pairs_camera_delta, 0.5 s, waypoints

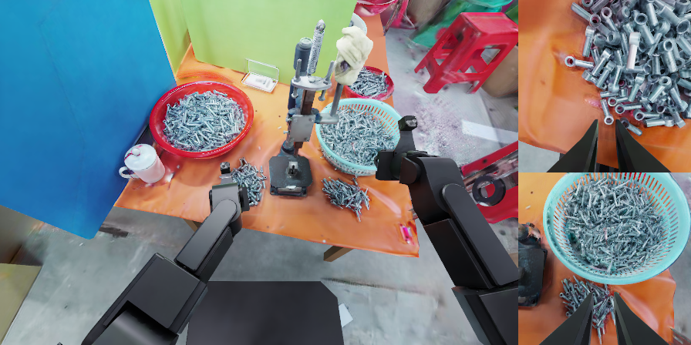R 312 -31 589, 0 -18 98, 100 0 0, 20. L -84 97 692, -5 25 97, 99 -13 9, 17. Base. Camera 674, 0 -50 -87

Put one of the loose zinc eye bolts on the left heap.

R: position x=+0 y=+0 z=+0 rotation rx=-0.1 ry=-0.1 rz=+0.0 grip=+1 | L: position x=+1 y=+3 z=+6 rotation rx=+0.2 ry=+0.1 rz=+0.0 grip=+1
